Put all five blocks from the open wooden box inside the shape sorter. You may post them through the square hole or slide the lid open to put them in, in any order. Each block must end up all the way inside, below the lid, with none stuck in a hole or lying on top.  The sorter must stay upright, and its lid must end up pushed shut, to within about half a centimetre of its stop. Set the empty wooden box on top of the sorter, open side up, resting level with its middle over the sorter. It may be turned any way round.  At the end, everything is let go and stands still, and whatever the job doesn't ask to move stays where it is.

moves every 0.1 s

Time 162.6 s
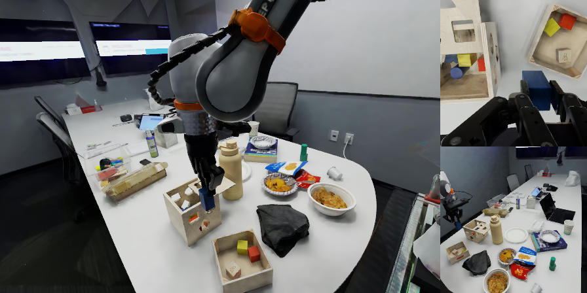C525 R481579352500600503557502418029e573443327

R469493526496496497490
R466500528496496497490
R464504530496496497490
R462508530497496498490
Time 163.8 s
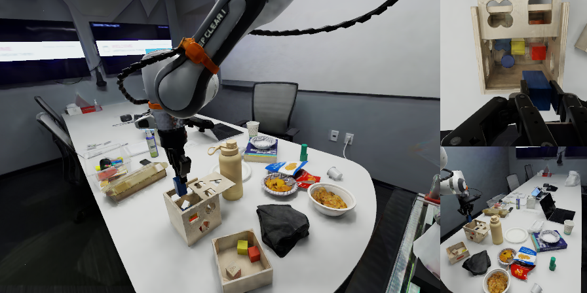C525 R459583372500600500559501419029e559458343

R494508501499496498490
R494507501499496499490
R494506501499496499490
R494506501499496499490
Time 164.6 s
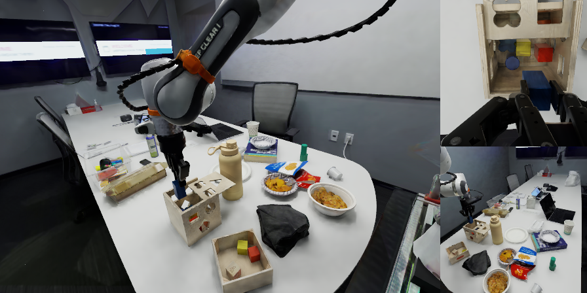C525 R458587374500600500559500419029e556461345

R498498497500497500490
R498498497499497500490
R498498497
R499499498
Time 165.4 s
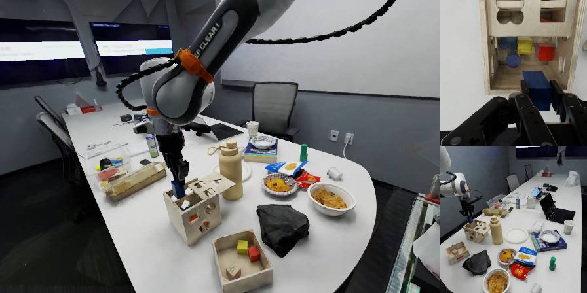C525 R457587373500600500562501421029e556461345

R501500498
hold
hold
hold
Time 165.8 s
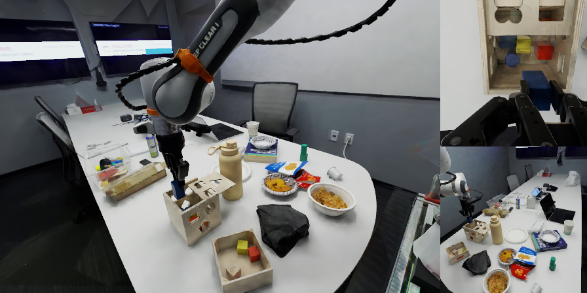C525 R457587373500600500561500421029e556461345

hold
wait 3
R500507497
R500515495501499500490
R500526495
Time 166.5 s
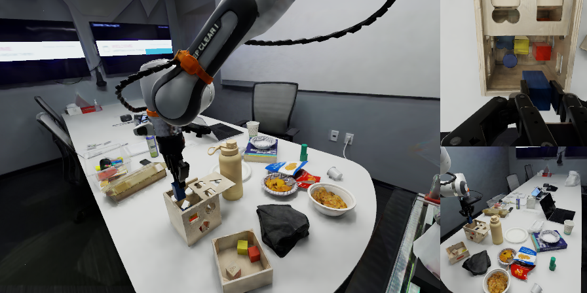C525 R457588372501600499562499421029e555462345

R499535497
R497540501
R496543503
R495543505502500502490
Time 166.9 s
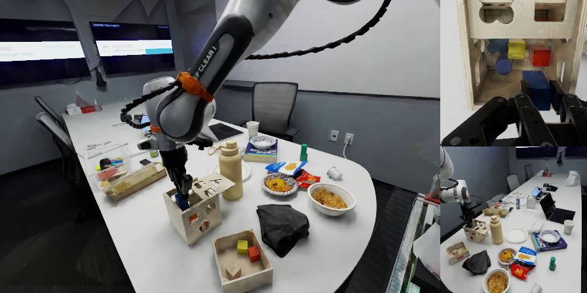C525 R459599370502600498562497422029e552466346

R494542505503500502490
R492534505503501503490
R492527505503501503490
R492520504503501503490
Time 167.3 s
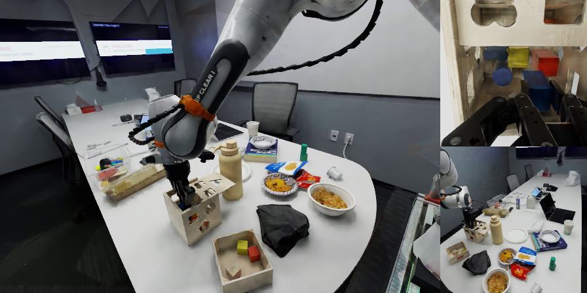C525 R459609371503600497563496422029e548472348

R492515504503501503490
R494512503503501502490
R495512502503501502490
R496512501503501502490
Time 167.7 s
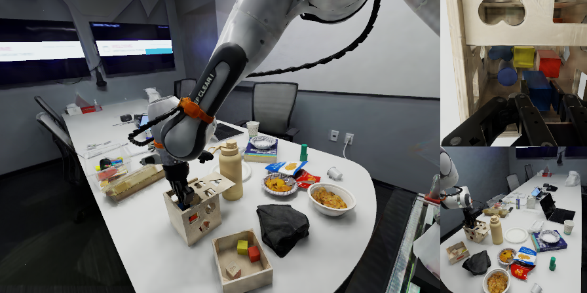C525 R458609372502600498563497422029e548473349

R497512500502501502490
R498512499502502502490
R498512499502502502490
R499512498502501502514
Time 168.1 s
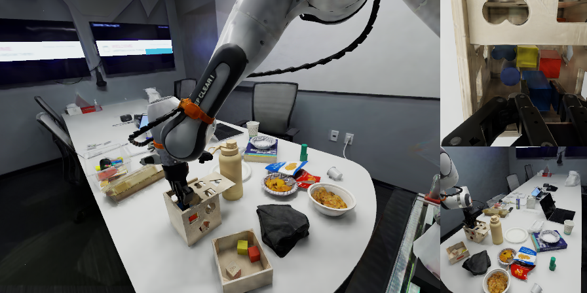C525 R457609372501600499563498422029e548473349

R500512497501501501508
R501511497501501501508
R500508498
hold
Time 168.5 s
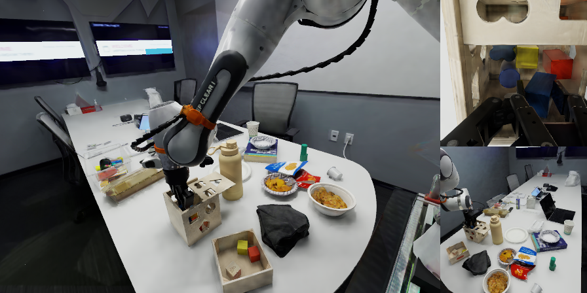C525 R457613372501600499562499422037e547475349

hold
hold
R502499499
R502499499
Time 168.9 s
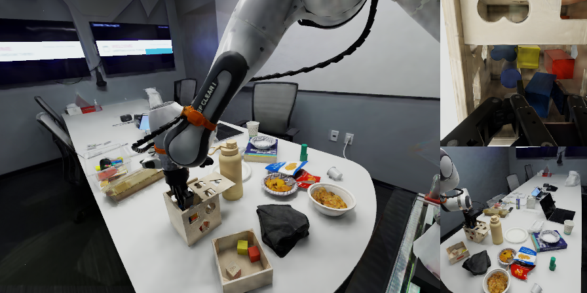C525 R456613372500600500562500422037e547475349

R502499499
R508497497499500499500
R514496494498500497500
R515484493498500497500
R515472493498500497500
R515454493498501497500
R512437495498501497500
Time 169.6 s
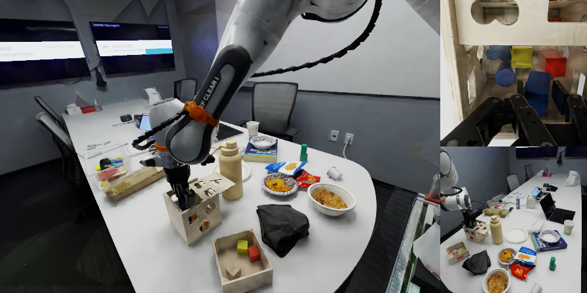C525 R458609371501600500562500422037e549471348

R523437490498504497500
R534445484498507498500
R545457477498509498500
R553470473498509497500
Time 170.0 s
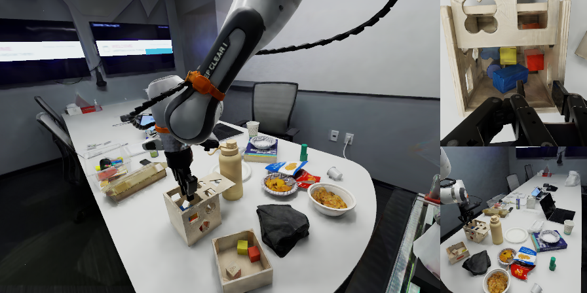C525 R464596368502600500558499418037e556461344

R554477472498509498500
R553480472499510500500
R540483479499508501500
R539484480499507501500
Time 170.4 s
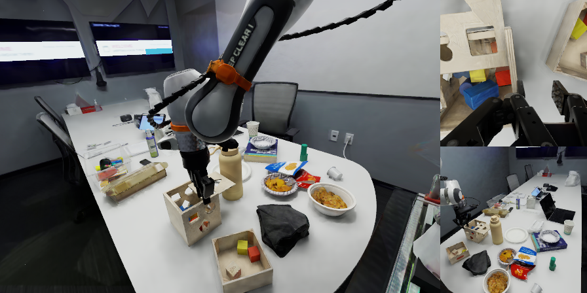C525 R476594361504600500552498414037e562453339

R540485479499508501500
R543486477499509501500
R534486482500507501500
R535488482500507502500
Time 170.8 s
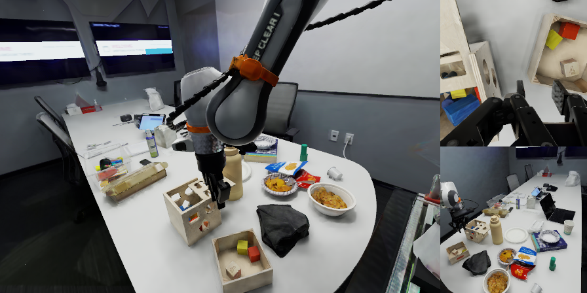C525 R488594355504600499545497411037e568448334

R537490481500508502500
R541493478500509502500
R533492483500507501500
R532498484501508501500
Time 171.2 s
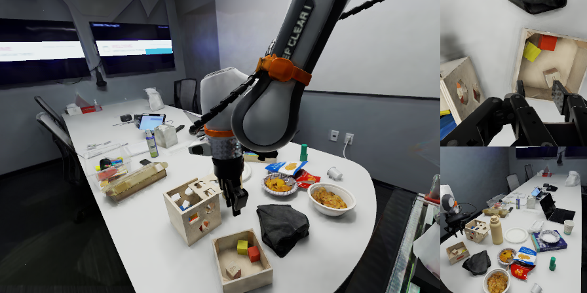C525 R499595349503600499539497408037e572444329

R531504485501509502500
R533512483501510502500
R525508487501507501500
R518516492501507501500
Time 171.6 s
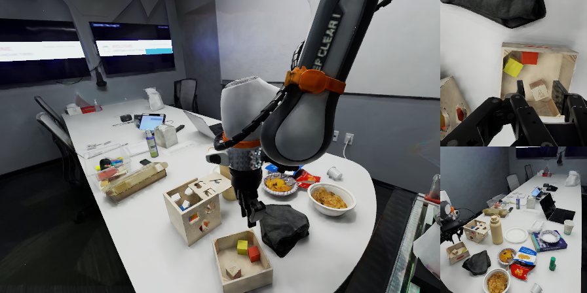C525 R507600343503600498532497405037e573443328

R510521497502506501500
R506527499502506502500
R504530498501505501500
R499529500500504501500
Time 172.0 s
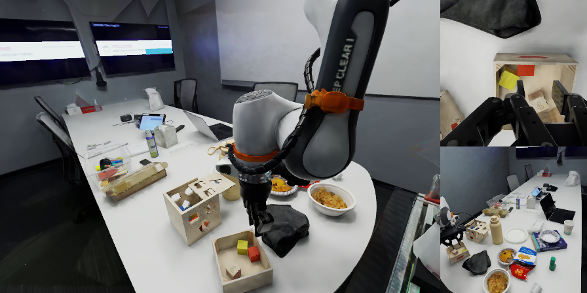C525 R512607341501600500526500403037e569446330

R495525502500503500500
R492520505500503501500
R489516507
R488513508
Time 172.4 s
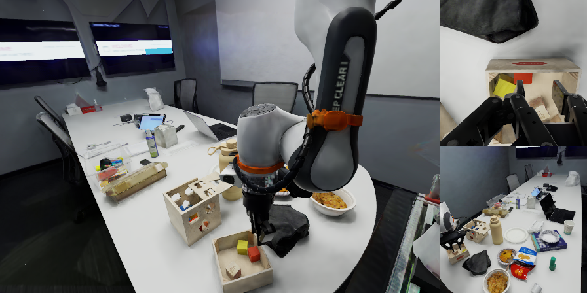C525 R513613340500600499523499403037e564450332

R488512508
R488511508
R488511508501501500500
R489510508
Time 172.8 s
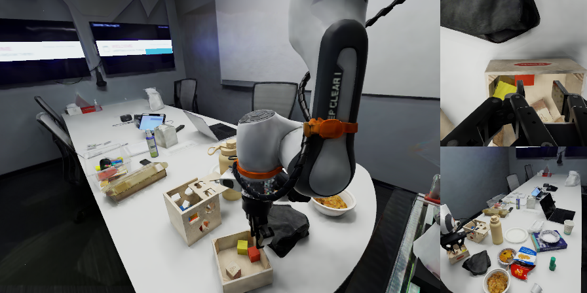C525 R512616340500600499522499403037e561452333

R489507508
R490504508
R490502508
R491501508
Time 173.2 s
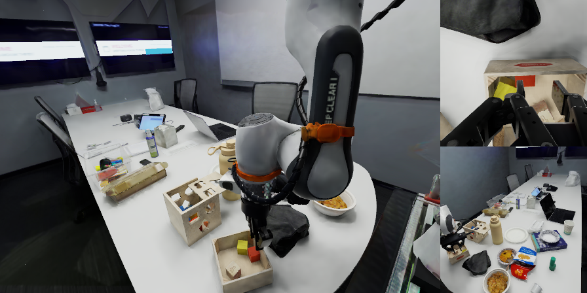C525 R512617340500600499522499402037e559453333

R491500508
R492500507
R495501505
R499501502
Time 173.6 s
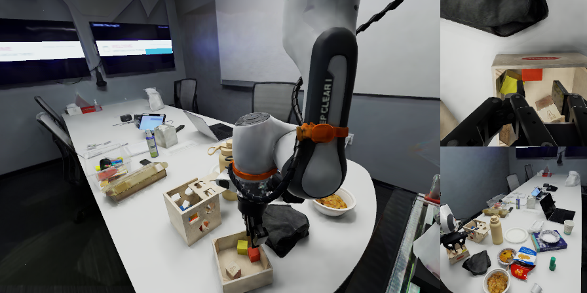C525 R509617342499600500522500402037e559453334

hold
R502500500
R502499500
R502499500
